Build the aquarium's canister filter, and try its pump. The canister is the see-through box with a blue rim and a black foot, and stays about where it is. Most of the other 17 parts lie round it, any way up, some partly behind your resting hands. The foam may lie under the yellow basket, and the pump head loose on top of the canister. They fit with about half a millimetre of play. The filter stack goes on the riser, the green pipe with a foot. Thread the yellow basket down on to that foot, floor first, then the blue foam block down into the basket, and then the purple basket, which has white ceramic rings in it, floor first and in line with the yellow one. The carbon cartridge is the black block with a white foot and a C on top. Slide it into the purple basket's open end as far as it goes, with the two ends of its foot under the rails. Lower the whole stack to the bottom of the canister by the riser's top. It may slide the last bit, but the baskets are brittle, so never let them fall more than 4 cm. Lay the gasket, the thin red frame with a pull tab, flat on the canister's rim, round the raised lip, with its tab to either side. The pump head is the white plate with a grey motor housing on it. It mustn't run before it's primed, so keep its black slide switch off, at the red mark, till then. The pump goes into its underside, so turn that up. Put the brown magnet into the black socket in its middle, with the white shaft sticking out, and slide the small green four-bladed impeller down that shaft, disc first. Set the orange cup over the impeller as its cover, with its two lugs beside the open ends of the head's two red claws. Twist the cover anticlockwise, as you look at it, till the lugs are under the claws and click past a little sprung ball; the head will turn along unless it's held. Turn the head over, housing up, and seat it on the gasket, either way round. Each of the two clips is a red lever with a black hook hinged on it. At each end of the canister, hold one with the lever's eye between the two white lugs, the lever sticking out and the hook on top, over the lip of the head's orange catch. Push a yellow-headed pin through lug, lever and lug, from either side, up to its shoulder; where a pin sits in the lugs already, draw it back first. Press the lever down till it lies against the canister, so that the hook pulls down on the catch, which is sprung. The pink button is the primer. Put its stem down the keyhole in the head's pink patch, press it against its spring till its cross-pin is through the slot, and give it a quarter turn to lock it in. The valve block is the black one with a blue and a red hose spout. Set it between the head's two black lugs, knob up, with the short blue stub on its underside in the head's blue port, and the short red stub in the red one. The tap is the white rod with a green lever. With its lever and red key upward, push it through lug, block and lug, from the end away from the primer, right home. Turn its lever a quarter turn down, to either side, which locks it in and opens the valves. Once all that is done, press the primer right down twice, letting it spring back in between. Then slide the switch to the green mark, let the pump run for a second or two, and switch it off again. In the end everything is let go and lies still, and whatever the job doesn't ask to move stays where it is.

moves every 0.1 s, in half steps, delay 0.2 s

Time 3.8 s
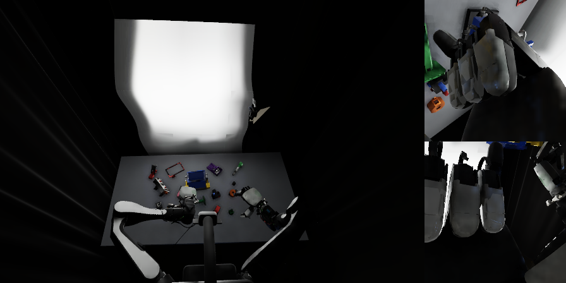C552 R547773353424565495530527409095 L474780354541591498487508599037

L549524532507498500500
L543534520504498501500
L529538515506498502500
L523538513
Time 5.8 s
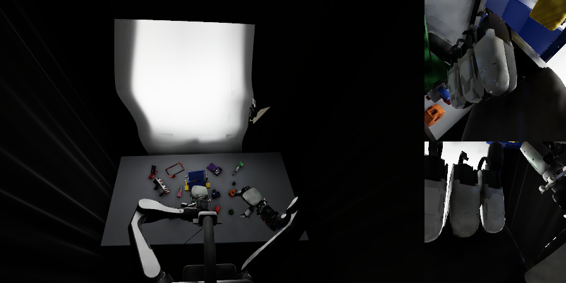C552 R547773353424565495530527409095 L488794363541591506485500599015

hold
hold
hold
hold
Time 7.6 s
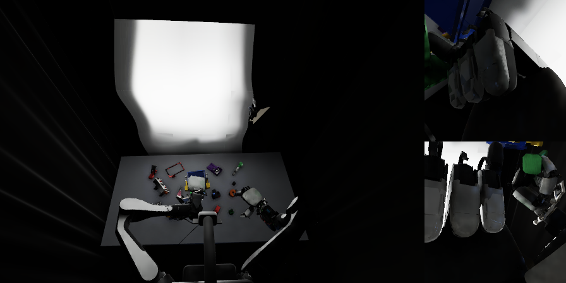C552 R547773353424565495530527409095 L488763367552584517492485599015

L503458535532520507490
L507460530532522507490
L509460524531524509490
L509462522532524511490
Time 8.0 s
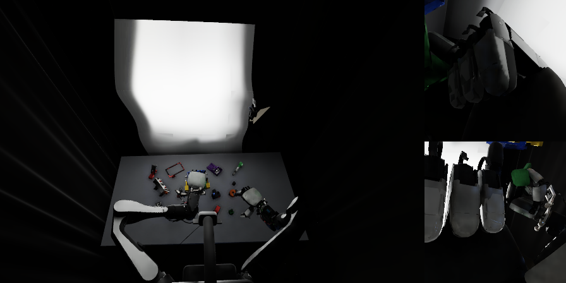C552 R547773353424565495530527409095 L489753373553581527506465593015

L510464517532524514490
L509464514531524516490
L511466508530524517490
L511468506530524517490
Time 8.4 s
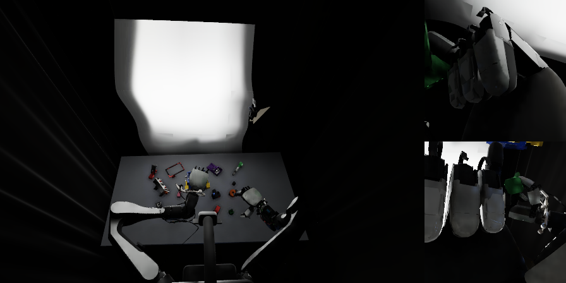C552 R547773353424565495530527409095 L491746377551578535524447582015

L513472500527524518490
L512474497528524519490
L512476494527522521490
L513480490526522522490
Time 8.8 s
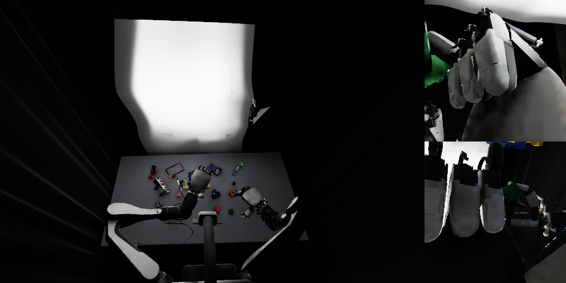C552 R547773353424565495530527409095 L493741378549577542542437565015

L512484487525522524490
L512488484525522524490
L510492483523522525490
L510494483525522527490
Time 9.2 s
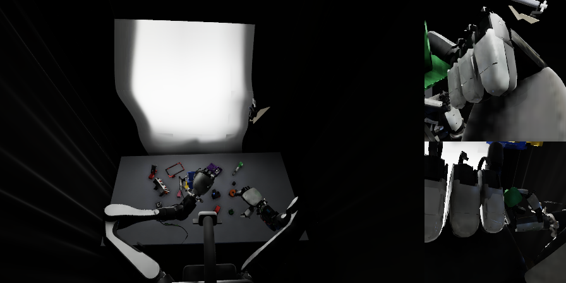C552 R547773353424565495530527409095 L496737376543576549562436544015

L509498482525522527490
L507500480524520528490
L505504481523520530490
L503506480521520529490
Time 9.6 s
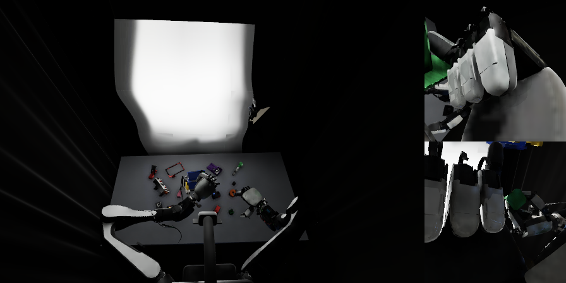C552 R547773353424565495530527409095 L498736372538575554577442527015

R487494508504492495500 L501510478521518529490
R474490515504482491500 L500512480523518530490
R450482523507472490500 L500514477523518530490
R440474532510468487500 L499516479523516530490
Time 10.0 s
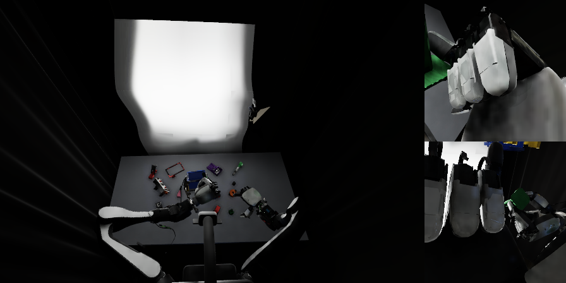C552 R544773353427567490536526411095 L499738368531573561590457506015

R436474534510466487500 L495518481521516531490
R436474534512466487500 L493520480521516531490
R441476538514468485500 L490520480523516533490
R439474537514468485500 L489522482521516531490
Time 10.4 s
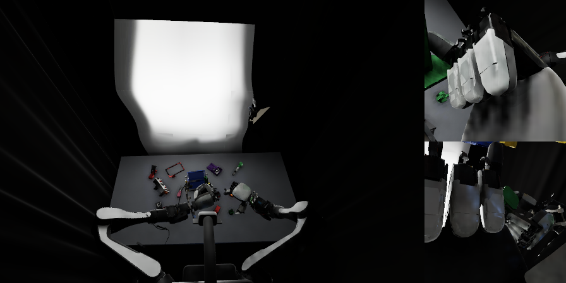C552 R533769357438575478559526424095 L498742364523570568597477491015

R438474538514466485500 L488522483521514531490
R439474541514468485500 L486524485523514533490
R438474546515468486500 L484526485523514533490
R435472546515468486500 L482524487521514531490
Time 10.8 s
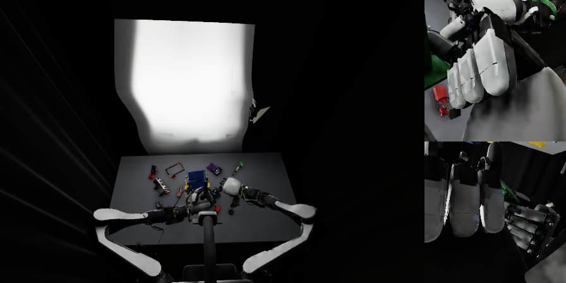C552 R524766361451582470576523440095 L497746361517564575598497481015

R453480535513482492500 L488514493513508520490
R456480532512484494500 L488512496512506517490
R460482523509480492500 L486514495514506518490
R461478531512480491500 L486514495514508521490
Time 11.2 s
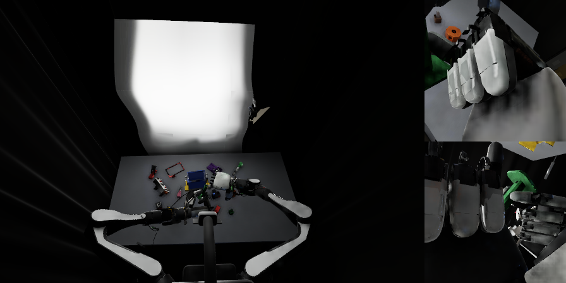C552 R515763367464587468587520456095 L494750359512558580595516474015

R467482520507488498500 L490510497508504513490
R471486515504490498500 L494510498507504508490
R476490512504488495500 L497516498504504508490
R476488515505488496500 L497518498502504507490
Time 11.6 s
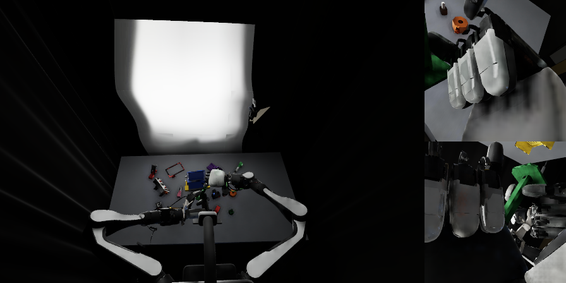C552 R509761370473591468593516466095 L492753358509553584592529472015

R474488511504490498500 L498516499502502507490
R478490509504492498500 L500516500502502507490
R480490510504492498500 L502514497501502506490
R481490508504490498500 L501514498502504504490
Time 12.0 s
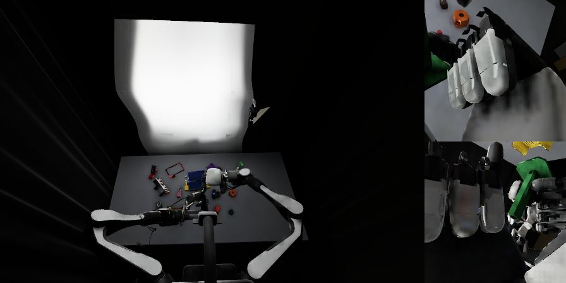C552 R507760372477592468595513472095 L491755358508552585590533471015

R484490508504492498500 L501512498502502504490
R489492504 L501508498
R492494504 L504502498
R496496502 L504500498
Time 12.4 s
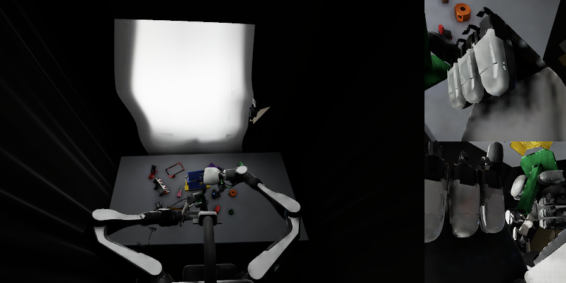C552 R505759373481593469596512476095 L490757358507551586588537471015

R498496503 L504500498
R497496500 L504500498
R497496500
R499496502
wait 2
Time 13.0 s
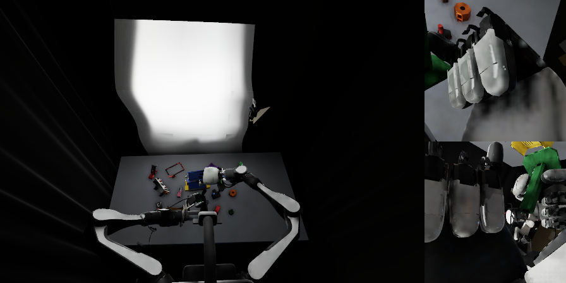C552 R504759374481593469596512477095 L490758357507552585588536471015

hold
hold
R496482489502502507460
R491464478504506515460
R484442458503508525460
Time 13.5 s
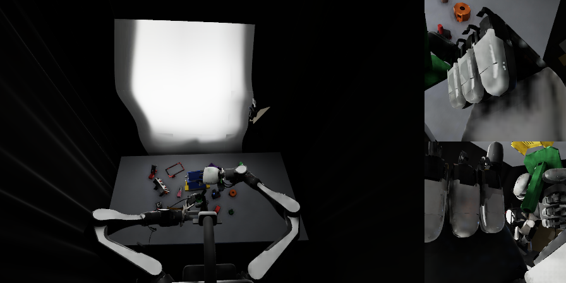C552 R504758374480593470596513477090 L491758357507552585588536471015

R486432449504510528464
R489448452502508524476
R493470460501506516488
R496488469498506509500
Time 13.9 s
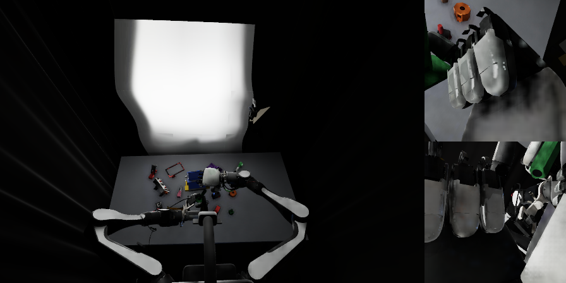C552 R499748367464590474592529474041 L491758357507552585588536471015

R498498476498504506500
R498512483
R500522490
R497524490
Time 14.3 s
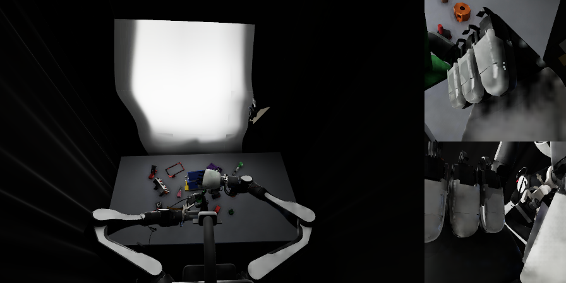C552 R497743362456586476588538472034 L491758357507552585588536471015

R497524490
R494524488
R496524489
R497520490495500496467
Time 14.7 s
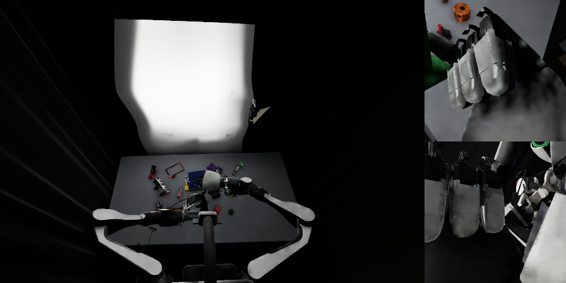C552 R497745362456587477588538472034 L491758357507552585588536471015

R500514493495500496467
R501510496497500498480
R501506496498500499488
R501506496498500499488
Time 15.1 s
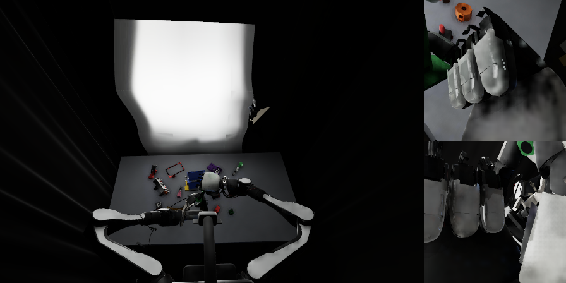C552 R497747362457587476589536471015 L490758358506552585589536471015

R499506494498500499488
R499504494
R501504496
R500504497
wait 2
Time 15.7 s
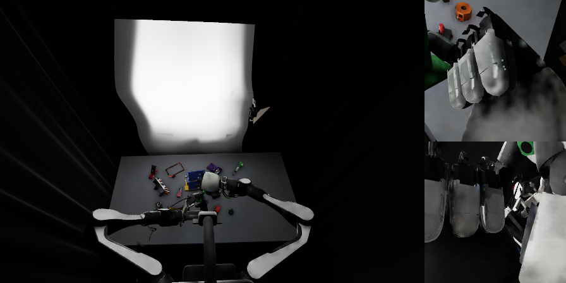C552 R496748361457587476589536471015 L490758358506552585589537471015

hold
L500500500500500500521
L499500502500500500521
L499500502500500500517
L499500502500500500510
R504498505 L500500500498500499507
R504498505 L499500502500500500505
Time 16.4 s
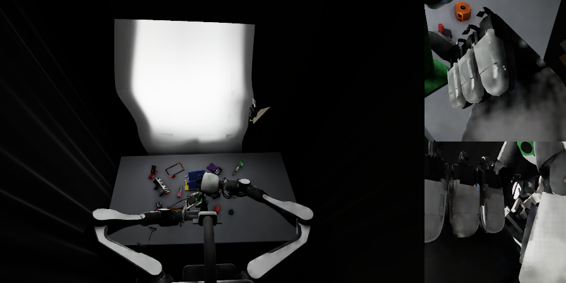C552 R496748360457587475589535471015 L490758358507551585588537471024

R502498504
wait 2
L496492485
L495482471
L493470452
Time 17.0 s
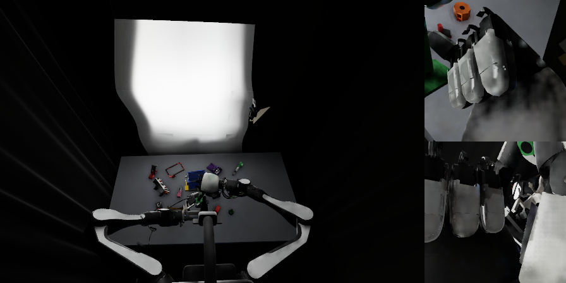C552 R496748360457587475589535471015 L490757357507551586588537471026

L492466441
L490480460
L491494486496496499500
L493502500
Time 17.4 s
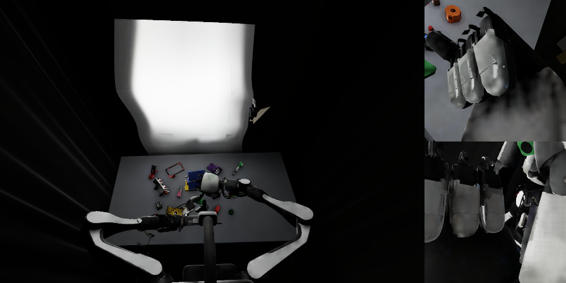C552 R496748360457587475589535471015 L491752349509550586588536470026

L496502502
L497502500
hold
hold
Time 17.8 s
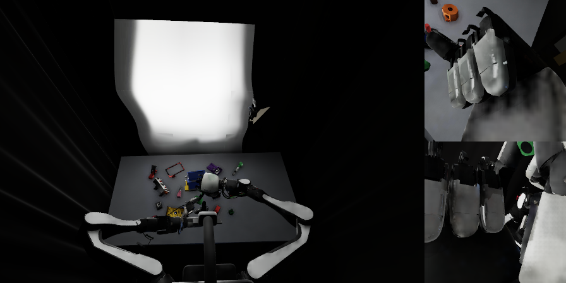C552 R496748360457587475589535471015 L490751347508551585589536471026

R500512500505496494490 L482508501492498497517
R497522500510492487490 L466514502486496492517
R493536500516486482490 L446520502482494491514
R486544495519482479490 L433526502476492489509
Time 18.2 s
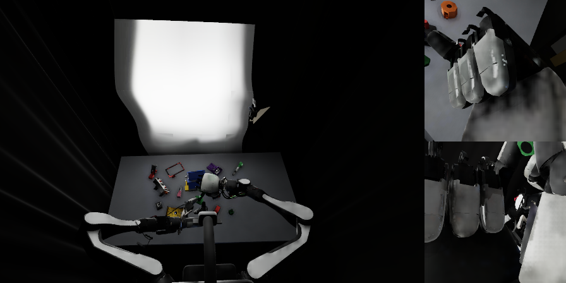C552 R496750360460589476590533473015 L488753347508555583590532470031

R488532493511486486490 L452516501483496492506
R486532495511486486490 L452514501483496492505
R488540496515484481490 L442520496476496489500
R491530496511488486490 L456516499485498494500
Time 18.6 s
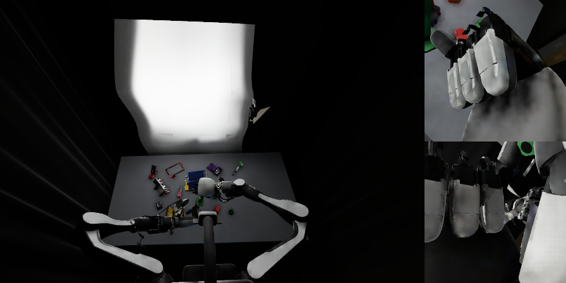C552 R495756360473595483596525486015 L478757347508567574593522470039

R488532493511488486490 L450516503485496494500
R490542493516484482490 L442520496475494486500
R494534495512488487490 L455516496482496491500
R489536492511488486490 L450518503483494492500
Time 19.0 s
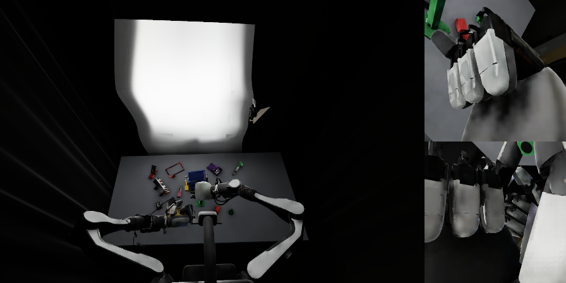C552 R493762359485598490599515497015 L469761346512577563595511470039

R489544494515486481490 L444522498474494488500
R489556494512488484490 L432530494468494486500
R489560492507490490490 L427528500470492487500
R495544494502496494490 L457516500483494490500
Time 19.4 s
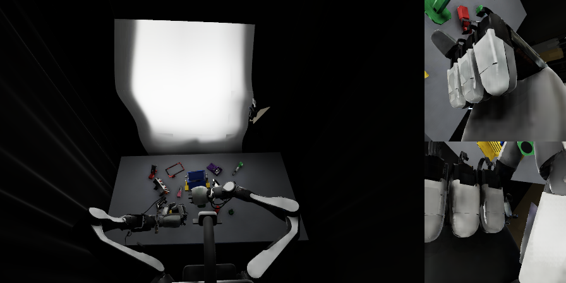C552 R492770359497600500600503508015 L457766345515587548596498474039

R500532497 L463514499484496491500
R500524500 L461518495480496490500
R503524500 L456520495482496491500
R504518498 L473512499491498496500
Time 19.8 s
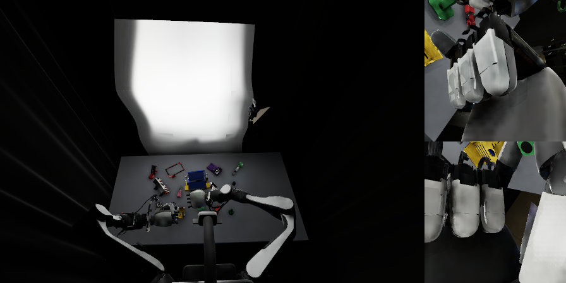C552 R491776358499600502599501511015 L447769344520592535597487478039

R502510497 L481510498492498494500
R501506498 L481510498490498493500
R503506500 L480512497489498494500
R503506500 L483510500491498496500
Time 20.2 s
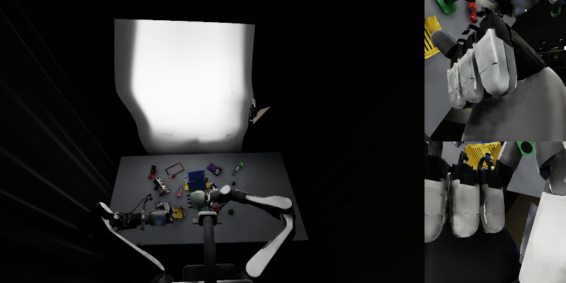C552 R491778358499600501599501510015 L443771344522593530597483481039

R503506500 L487508498494498495500
R503504500 L488506499495498496500
L487508498492498497500
L487508498492498497500
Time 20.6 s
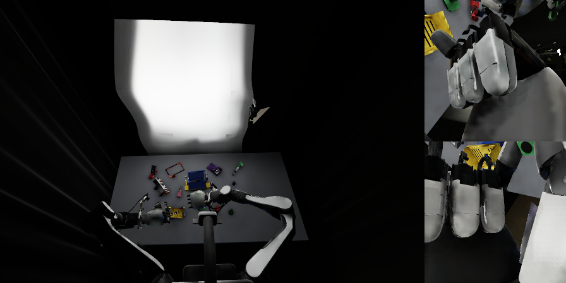C552 R491778358500600501599500510015 L439773344524594525596480483039

L490506500
hold
hold
hold
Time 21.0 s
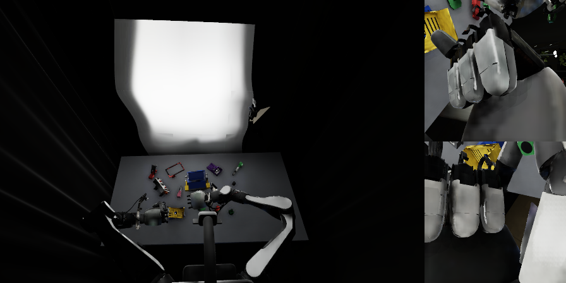C552 R491778358500600501599500510015 L437774344525594522596478485039

hold
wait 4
R500500500500500500516
R500500500500500500516
R498500499500500500513
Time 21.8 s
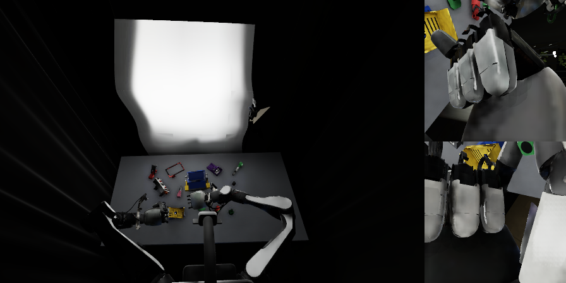C552 R491778358500600501599500510015 L437774343525594522596478485039

R500500500500500500508
R500500500500500500506
R500500500500500500505
R498500499500500500505
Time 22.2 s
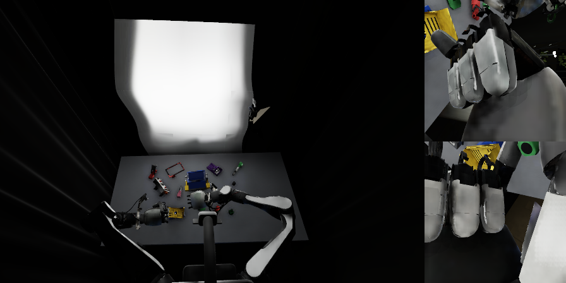C552 R491778358500600501600500510020 L437774343525594522596478485039

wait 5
R500488500 L504506498502498507477
R498476499 L508512496503494512477
R497456500 L513524490504490521484
R495440504 L514528488505488524495
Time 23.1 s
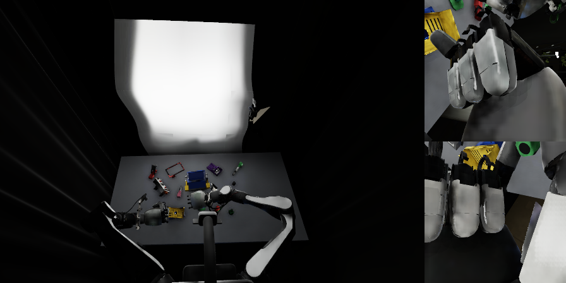C552 R492779357501600500600499509021 L437775343521595523597482486025

R495450506505498504500 L508520489501492518500
R495470506 L507520490500494513500
R496486505 L505522496502496511500
R496490502 L506526495500496510500
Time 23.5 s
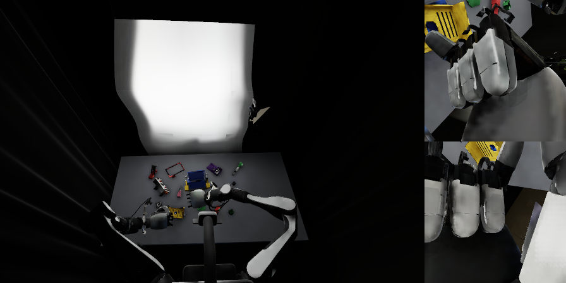C552 R491772357501600501600499510022 L439780341509596526599493491021

R495490504 L509520494500498507500
R495490504 L508518496
R496490505 L503516502
R498492503 L502516504
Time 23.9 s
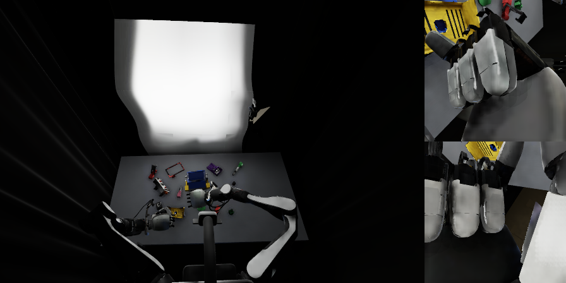C552 R491771357500600501600500510022 L440784341502596526600500493021

R499496502 L499516504
L499516504
L500512503
L502506501502500501480
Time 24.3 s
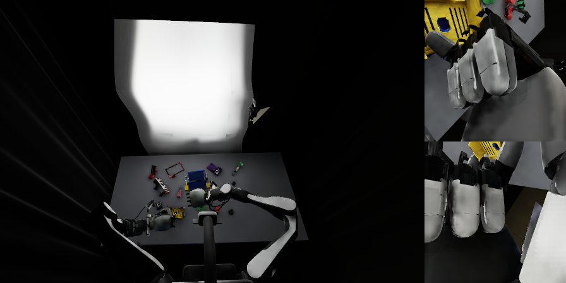C552 R491771357500600501600500510022 L440787341502597526600499494021

L502502501502500501480
L500500500500500500489
hold
hold
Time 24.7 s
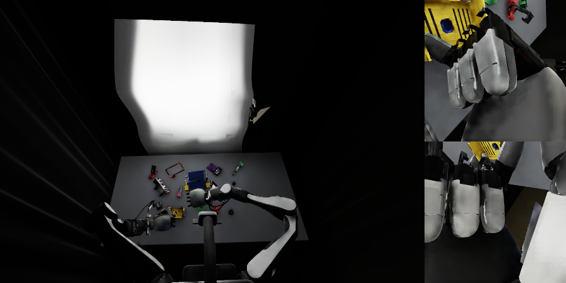C552 R491770357500600501600500510022 L440788341502596526600500494002

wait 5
R509490512502504497540 L501472498
R517480523508508493540 L501442498
R529464542516514492540 L511418508502496501500
R536452552521518489540 L521410516502494501500
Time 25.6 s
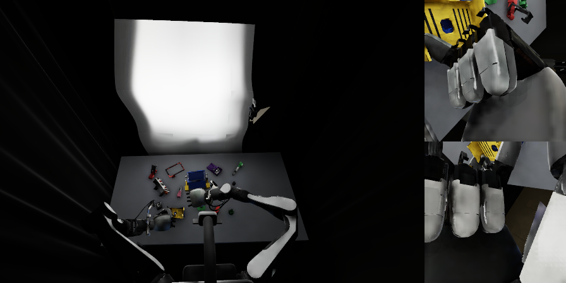C552 R492770358502600502600498509036 L440786341502597525600500494002

R539446557521520489540 L541428519503492502500
R538444556522520491530 L555446519505492504500
R525460539516514495519 L546468512502494501500
R522466534515510494511 L550480513501496498500
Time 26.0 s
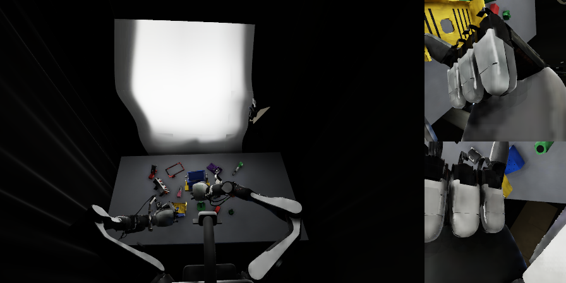C552 R499762367511599512599490496077 L446772343501597526600500498002

R525466534513512492508 L557486518502494501500
R527462538514512491506 L567484521502492501500
R516476522509506494505 L576486515501494498500
R506490509 L578486516501494498500
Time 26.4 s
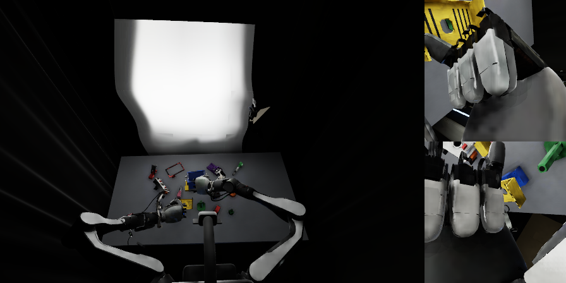C552 R504754375518596521598485484089 L458768347498596527600501504002

L570488518498494499500
L566494510
L556498505498498499500
L549502502
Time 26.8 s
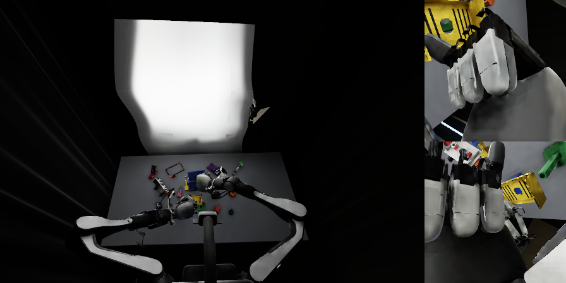C552 R505753376519595523597484484089 L469765351498596527600500508002

L541502499496498499500
L526502499
L512510497496498499500
L504516498
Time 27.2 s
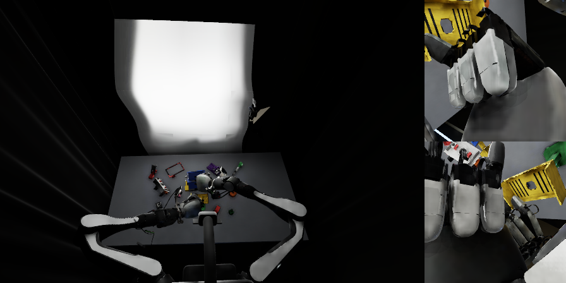C552 R505753376519595523597484484089 L477765352498596527600500509002

L503518500500496500500
L501518498
L501518498496496499500
L500516500
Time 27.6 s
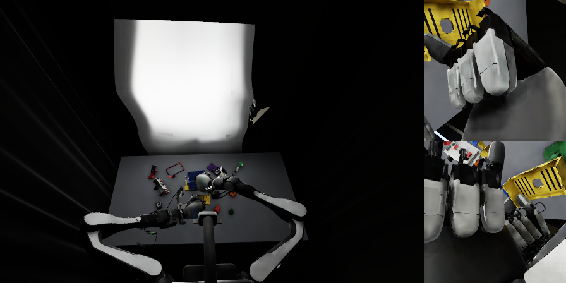C552 R505753376519596523597484484089 L479768351497596527600500510002

L502514501
L500508500
hold
hold
